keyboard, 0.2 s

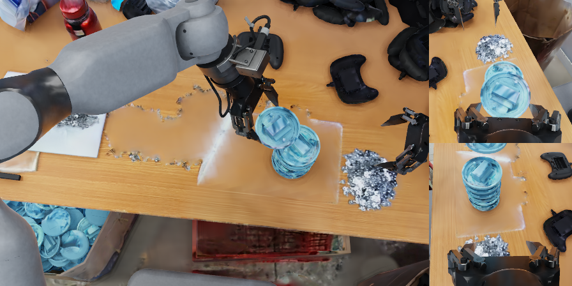R 339 1016 324, -45 88 14, 24 -3 97, 87. L 107 980 358, 45 87 -22, -43 0 -90, 83. Camera 1142, 0 95 31, 100 0 0

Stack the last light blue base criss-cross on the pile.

L> d2 s1 x7
